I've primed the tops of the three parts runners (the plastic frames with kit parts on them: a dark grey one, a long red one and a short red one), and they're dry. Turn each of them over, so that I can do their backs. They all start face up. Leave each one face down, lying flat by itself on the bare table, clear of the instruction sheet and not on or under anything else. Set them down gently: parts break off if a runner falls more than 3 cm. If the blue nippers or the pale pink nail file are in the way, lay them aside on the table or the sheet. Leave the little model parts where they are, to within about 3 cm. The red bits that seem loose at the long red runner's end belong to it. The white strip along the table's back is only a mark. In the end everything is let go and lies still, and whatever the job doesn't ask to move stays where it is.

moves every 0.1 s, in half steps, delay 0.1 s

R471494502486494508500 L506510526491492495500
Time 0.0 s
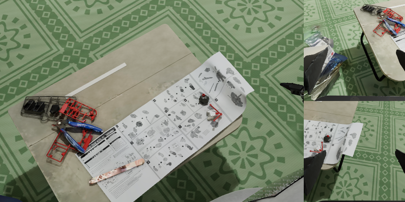C563 R582698366442563551569504573093e642659239 L434694285476556579596502527093e505642155

R444486506474490518500 L513518551481484489500
R436480513479490518495e647424618 L527508576487488491490e375526520
R446500502479488509495 L526508578490492492490e317474513
R446502498479488509500 L529526568486494492492
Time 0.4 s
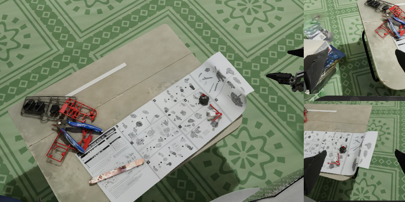C563 R571694367432562539563523574090e658653254 L435698295471565570592500538088e490648159

R467500502487494507500e553452577 L521516546490498497500
R469498503488494505500e540462572 L518514546491496495483e392504555
R459498500482492508500 L517522557488490493484e379518584
R451492505481490510500 L518524567487492495488
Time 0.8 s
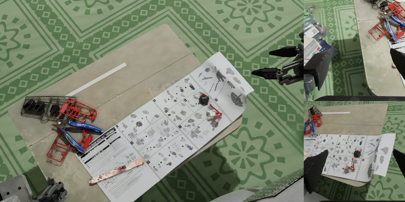C563 R562693367425561528557536574088e669644271 L439702305471573562590499543075e462647168

R469496506487494507500e521470566 L513516546491496495500
R472498505489494508495 L512516548492494493483e449532579
R463496500483494511495 L512524557488490493484e448544606
R456492505479492513500e511470584 L515526568487490495488
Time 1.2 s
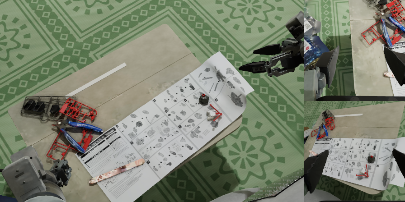C563 R553691367420557517550549572086e672640286 L442706316471579554587498549059e448656187

R474496506489494508500e517450569 L510516544493494496500
R479504505488494505500 L513518543492492493483e481524576
R462498498480492512500 L512526552486488492484e482532607
R463494505482492513500e499450584 L514526558486490492488
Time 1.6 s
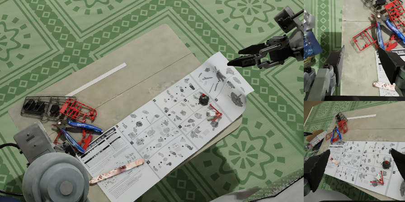C563 R546689367415552506542561567083e674635300 L445711326471584546584499555043e444665206

R468494505482492513500e499430593 L510528551486488492486
R472502501481492510500 L509528546486488492489e484504592
R476504503482494508500 L508526539488490493493e448462581
R482502504488496505500e487444566 L497516526492494498500
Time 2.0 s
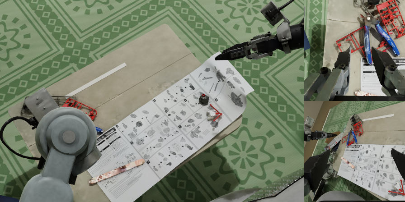C563 R538687367410543494531574560083e673625316 L449716337474590535579499562028e443670226

R486500504491496504493e486444559 L498518517492494498500
R489502499491494504493 L504520514491492495500e470468543
R490502501492496507495 L499518513492494498500e472468539
R487500502493498505500 L494514511494496499500
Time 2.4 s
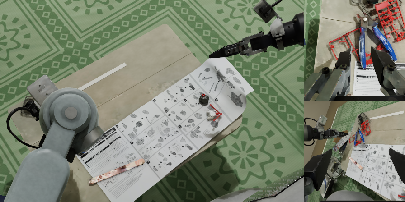C563 R535686367408538488526579555078e670620325 L449720340475592529576500565027e436664236

R489500503494498503500e493506512 L501512507495496497500
R492496502495498504500e493496517 L501510507e483476523
R496500503496498503500 L501510507496498500500e479470522
R495500502495498504500 L497508505496496500500
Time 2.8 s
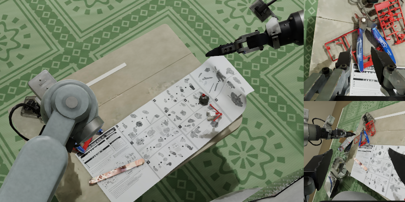C563 R533686367407534485522583552077e669624326 L450722342476594525574501567027e433660240

R493500501495498504500 L501508507
R495500502e495492513 L501506503498498499500e481472517
Re497480514 Le481470514
L493498501
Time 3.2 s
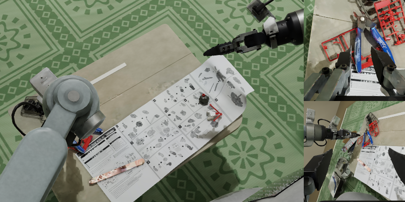C563 R532685367407532483520584550077e668626327 L450723343476594523573502568027e431657243

hold
hold
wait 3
L501518503
L500532504497500501500
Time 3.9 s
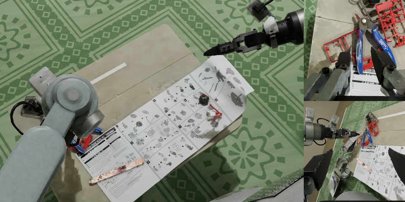C563 R532686367407532483520584550077e668624328 L449724343476594523573502568027e430655244

L500536500e494488515
L500528500e488478514
L494516499
L496514498
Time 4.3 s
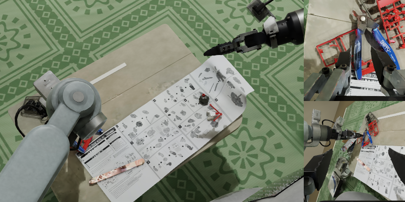C563 R532686367407532483520584550077e668624328 L450730344476594522573503568027e429653246

L498514499
L501516498e491482511
L501516498e488478514
L494512499
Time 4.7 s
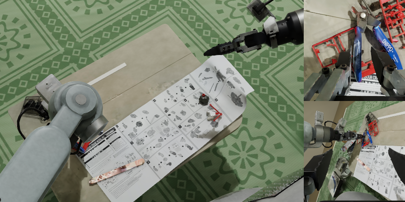C563 R532686367407532483520584550077e668624328 L450733344476594522573503568027e429652247

L496512498
L498508499498500499473
L501504498498500499473e496492507
L502502501500500500483e497492505
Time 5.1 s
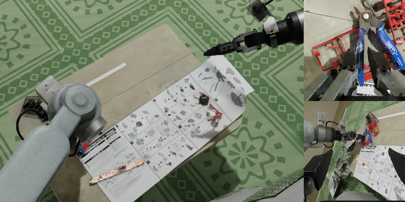C563 R532686367407532483520584550077e668624328 L449734344476595521573503568014e428651248

L500500500499500502491
L498500499499500502491
L500500500500500500491
hold
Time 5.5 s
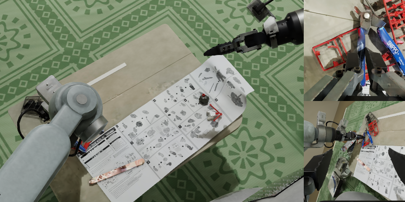C563 R532686367407532483520584550077e667626328 L450734344475595521573504568010e428650249

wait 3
R489496503491498504500 L507472499
R477492508484494509500 L516446500
R475494509484496512500 L538438510501508498491
R479496509488496509500e479524521 L557450509497516496491e491472529
R483498502489496508500e481506526 L562460507497518496491e490466535
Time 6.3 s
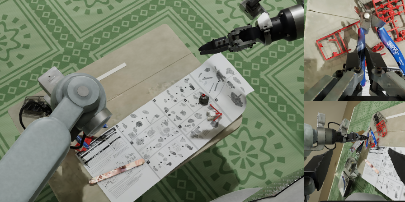C563 R528684368406524477513590542077e664635328 L455726343477595520575504566010e427648251

R486500501489496508500 L561472506497518496491
R485500499488494509500 L570484502496518495491
R484500496489496508500e480514519 L571486503496516498491
R485500499489496508495e483502523 L571494503496516498491e505476549
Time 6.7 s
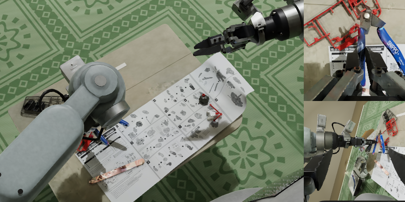C563 R524683367405516472506594535077e660638332 L468721344482596520582503557010e427644258

R488502493487494507495 L573500504496518495491e504470550
R487504495487496507500 L566502504496518498491
R488500493489496508500 L567512503496516495491
R489500491489494508500e483500523 L568520501496516495491e516488545
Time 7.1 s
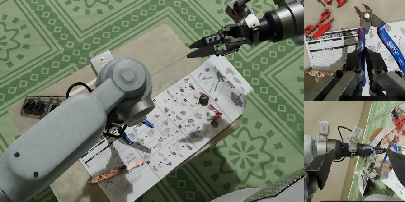C563 R522682366406508468499596527072e657640335 L482721345488597519588502547010e429641267

R490502492489494508500e483494527 L564522501495516497491e514480549
R495506497494498503500 L533510502497510501491
R495504497494498503500 L519518503
R494500494493496505500 L520528502e509486525
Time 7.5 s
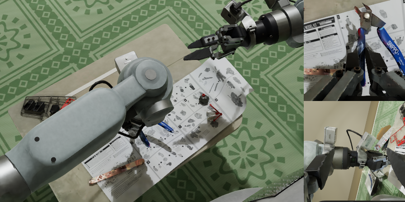C563 R521682365406502465494598520072e654640339 L493725346491598518592502539010e432640274

R494502494494496503500e489488519 L528532499e509480530
R496502495495498502500e492480523 L515524501
R498504495495498502500 L512518502
R497504496 L511516501
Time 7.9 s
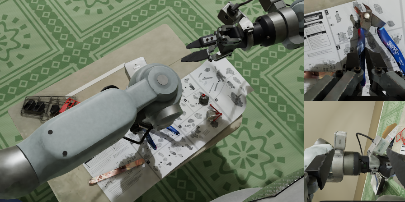C563 R520681364407497464491598516072e652639341 L497730346491598517592502539010e434638279

R496502495 L512514500e503478520
R497500496e493484517 L507510499e500468521
R496500495495496504495e488484521 L499504502
R497502494493496505495 L497508501
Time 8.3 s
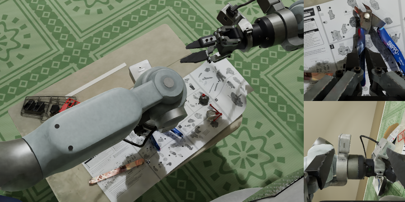C563 R519681364407495463489598514072e651639343 L499732346491598517592502539010e435636282

R494504494491496504500 L500512500
R493500492491496504500 L502512501e501486510
R494502494494498503500e487494516 L503510499e501480514
R498502495e490490515 L500506500
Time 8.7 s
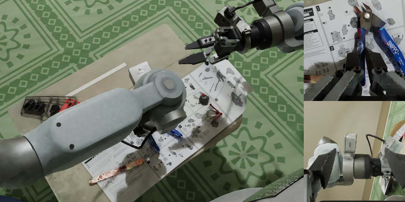C563 R519681363408490462486599508068e649639345 L499734346491598518592501539010e435635283

R500504496 L499504497
hold
hold
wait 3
L499502497500500500520
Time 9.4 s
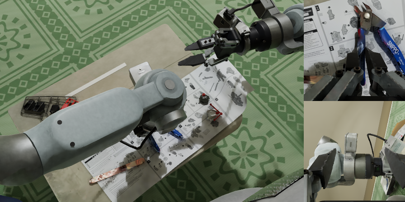C563 R519681363408489462485599507068e648638346 L499734346491598518592502539010e435633284

L499502497500500500520
L502500501500500500516
L503498504501500498506
hold
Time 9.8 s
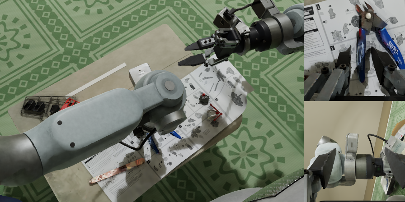C563 R519681363408489462485599507068e648638346 L499735346491598517592502539028e435633284

hold
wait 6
L495472502
L486444504
L456426522504486505505
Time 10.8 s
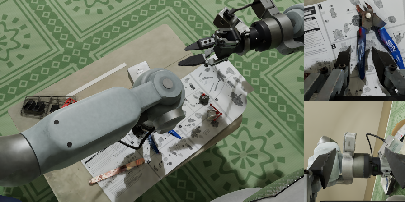C563 R519681363408489461485599507068e648638346 L498732346491598517592501539028e434632283

L431426530508472511505
L428448531508472511513
L437468527507476508510
L440480522505478507507e493468501
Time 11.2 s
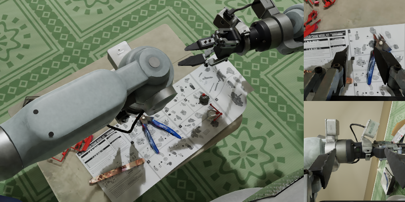C563 R519681363408489461485599507068e648638346 L486719351482597519584505554037e431625281

L436486524505476507511e495468504
L430492528506474510510
L444496519504478509507
L444500519506476510511
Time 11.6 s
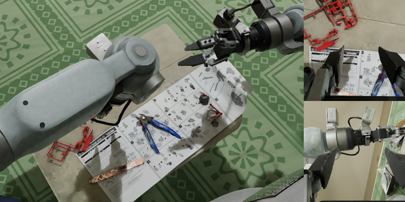C563 R519681363408489461485599507068e648638346 L474717355474595519573506568049e430621281

L439504524506474510509
L455504516503482506506e505486512
L464508512503482506507e507486516
L462508515504480509506
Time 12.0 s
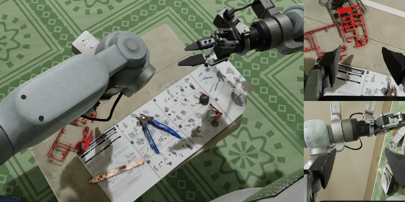C563 R519681363408489461485599507068e648638346 L464718358466592518561507579059e430621282

L464510512504482509500
L475508509503486506500
L484512505503488504500
L485514506503488504500e510492515
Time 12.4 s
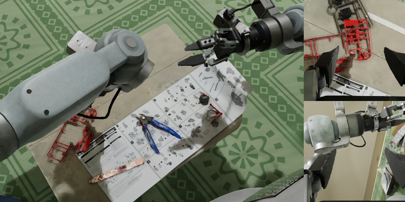C563 R519681363408489461485599507068e648638346 L458719360460590516552508585063e432621285

L487514502501490503500e511490517
L488508505502492505500
L488508505502492505500
L489510503501492503500
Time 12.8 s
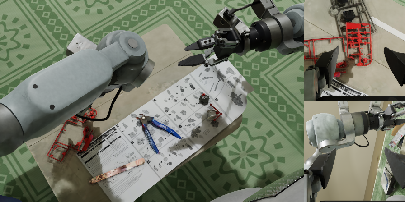C563 R519681363408489461485599507068e648638346 L456722361457589514545507589063e434620287

L487510502501492503500
L492506502501494503500
L497504501
hold
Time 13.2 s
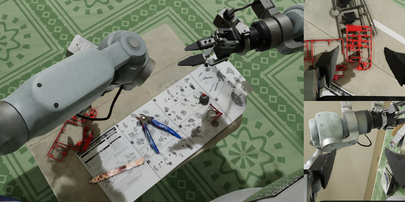C563 R519681363408489461485599507068e648638346 L455723361455588513542507591063e435622288

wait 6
L499516502502498501500
L497530501
L496536498
L496526500
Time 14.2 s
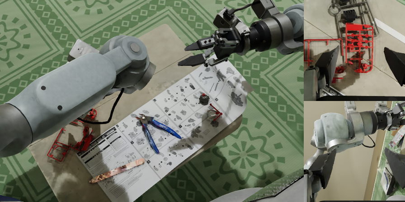C563 R519681363408489461485599507068e648638346 L455727361454588513540507591064e436624289

L499516502
L501514503
L499514502
L498514499
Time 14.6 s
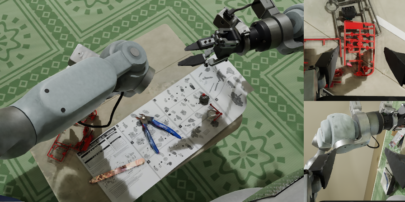C563 R519681363408489461485599507068e648638346 L454731362454588513540507591064e437626289

L500514500
L502514501
L500512500
L500506500503500499460
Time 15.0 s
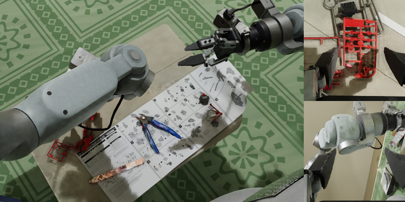C563 R519681363408489461485599507068e648638346 L454734361454588513540507591064e437628289

L499502502503500499460
L500500500500500500460
L502500501500500500460
L502500501500500500460
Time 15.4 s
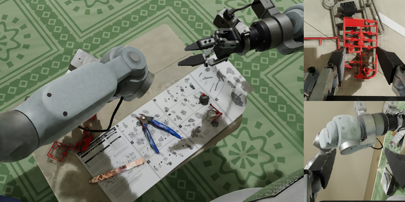C563 R519681363408489461485599507068e648638346 L454734362454588514540506591043e437628289

L500500500500500500460
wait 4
L508472498
L515444497
L543418501516506491490
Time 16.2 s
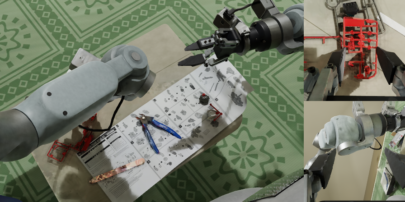C563 R519681363408489461485599507068e648638346 L455731361454588513540507591043e436626288

L565410497529510484490
L582418488531514481490
L594424490532514479490
L591434488532514479490
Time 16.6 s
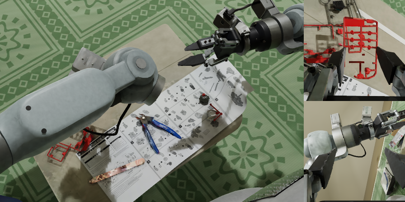C563 R519681363408489461485599507068e648638346 L467715360464588533544485588043e429621280

L588440489534514480490e475528443
L581450485531512481490e479546438
L582456484529512480490
L575458489532514479490
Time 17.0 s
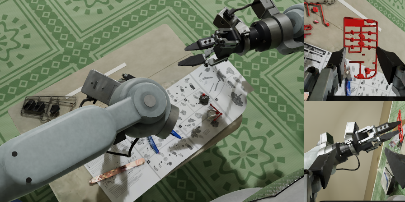C563 R519681363408489461485599507068e648638346 L482704359480580556547458578043e424626268

L569460488532514479490e492562423
L561466485531510481490e500574418
L561468485529510480490
L555470487529512480490
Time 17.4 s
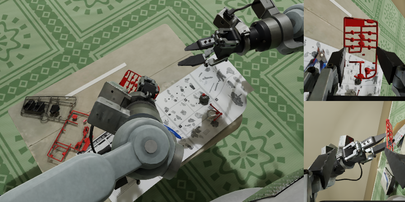C563 R519681363408489461485599507068e648638346 L495696357496566575546435560043e423637253

L549470490531512481490e512556413
L544476490531510481490e519562408
L540478490529508480490
L534478492529510480490
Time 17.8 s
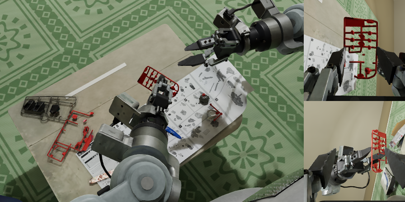C563 R519681363408489461485599507068e648638346 L506690356511545588539416538043e425647237

L529480493530510482490e521532434
L523486495530508482490e526536437
L523486495529508480490
L514486496528510481490
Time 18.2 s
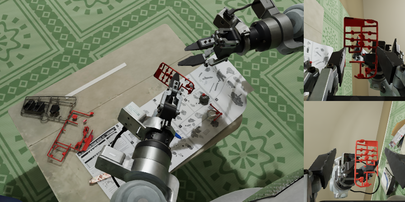C563 R519681363408489461485599507068e648638346 L513684355523520595528405513043e429653225

L508484498529510484490
L497496501516504493490e518520480
L496508503e512514486
hold
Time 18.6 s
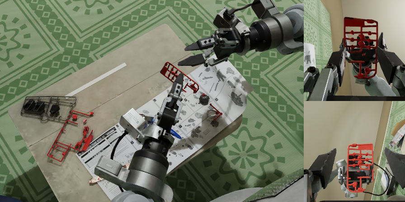C563 R519681363408489461485599507068e648638346 L515682354530503595520402497043e431656221

hold
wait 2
R488502489500498500500
R479504479
R477502476500496500500
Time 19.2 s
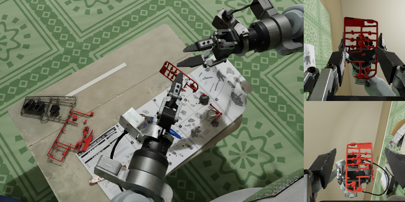C563 R517682361409490461486599507068e648638346 L515682355530503595520402497043e432657220

R484502480e491490513
R491502488e494484515
R494500490
R495500493
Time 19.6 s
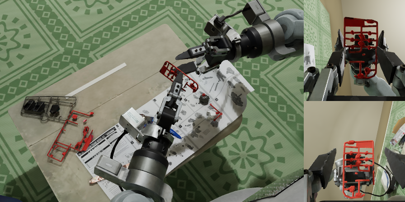C563 R514682358409489459485599507068e646638348 L515682355530503595520402497043e432657220

R495500493
R495500493
R493500492e496484511
R494502490e495482513
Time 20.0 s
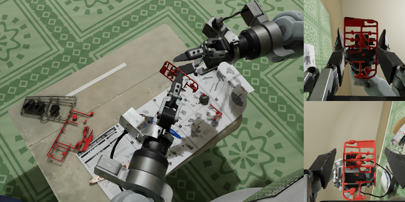C563 R512682356409489460485599507068e646637349 L515682355530503595520402497043e432657220

R497500494
R500500500501500498460
R501500503501500498460
R504498502500500500460
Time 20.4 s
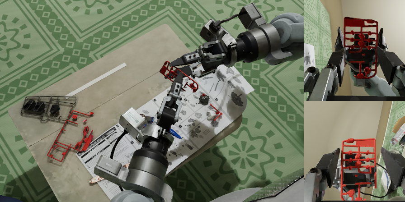C563 R511682355409490459486599507052e645636350 L515682355530503595520402497043e432657220

R504500502500502500460
R504500502500502500460
R504500502500500500460
hold
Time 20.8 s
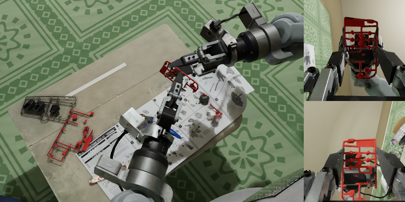C563 R511682355409490459486599507045e645636350 L515682355530503595520402497043e432657220

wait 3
L500500500500500500522
L498500499500500500522
L498500499500500500519
L500500500500500500508
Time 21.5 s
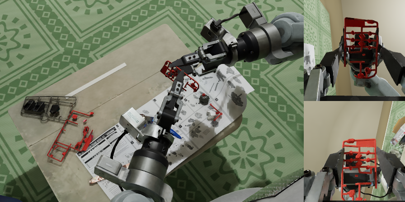C563 R512682355409490459486599507045e645636350 L515682355530503595520402497059e432657220

hold
hold
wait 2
L486498481
L469498460
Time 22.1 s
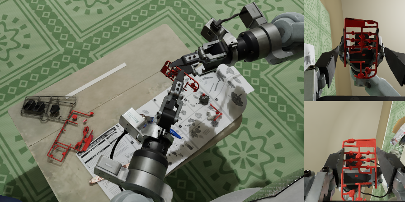C563 R512682355409490459486599507045e645635350 L515682354530503595520402497064e431656219

R495518522509504487490 L455500453501498498500
R490536547519508474490 L453498453
R489534558522508473490 L453500461501498498500e495464447
R487532557520508477490e493476517 L454498468503496499500e498470453
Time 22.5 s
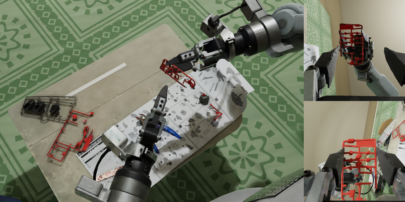C563 R511689361407506462499599516045e646633351 L505682345529502596519402496064e429648210

R490524543514506483490e491480516 L467498477
R492530544518506480490 L466500479
R490542552521508475490 L458498477501498498500
R491520534513504484490 L468500483
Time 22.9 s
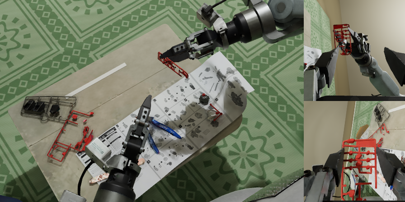C563 R509697372408526470517594529045e644629353 L497681340527500596518402495064e428642204

R488518530513504484490 L472502485500498500505
R487534541521508475490 L462498481503498499505
R484532541524508472490 L455500482503496499505
R482528536523506474490e480484519 L457502483
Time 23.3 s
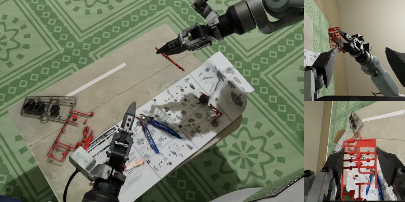C563 R509704381413546479535585539045e643628355 L490681336525499597518402494068e427636200

R484526533523508474490e477484521 L461502483501496498500
R486528529523508471490 L460502485e503484481
R485528524522506473490 L466502488501496498500
R482528524522506473490 L465500490
